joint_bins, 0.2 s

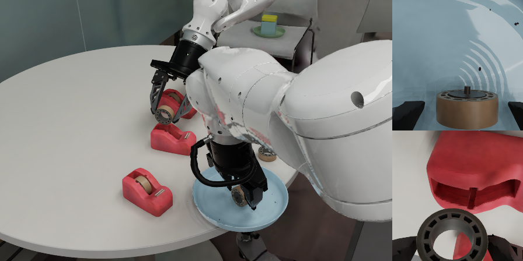R joints -24 -54 2 -80 -150 -16 -36, 499 15 85, 22 63 -74, -97 4 -25, 41. L joints 30 -33 1 -110 8 16 -67, 291 157 25, -10 -15 -98, -81 59 0, 56. Camera 192 712 562, 26 -78 -57, -95 -32 0

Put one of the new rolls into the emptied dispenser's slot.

127 126 127 133 126 131 128 0 128 128 128 128 128 128 128 195
